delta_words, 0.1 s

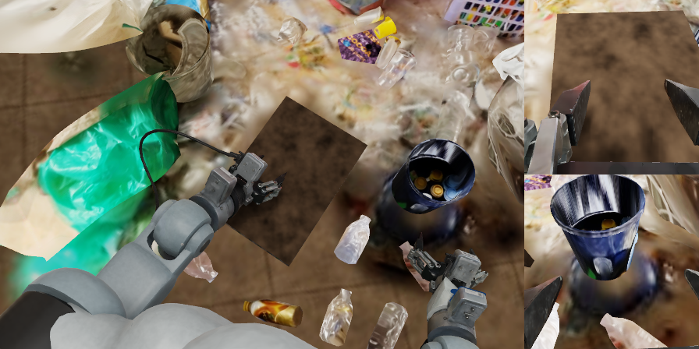R 374 963 148, 26 59 76, 95 -1 -32, 101. L 23 964 309, 53 63 57, 77 -7 -63, 62. Camera 1189, 0 96 29, 100 0 0

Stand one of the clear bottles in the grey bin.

L right 19 up 1 near 23 tipnear 5 cw 1 tipright 2 close 8
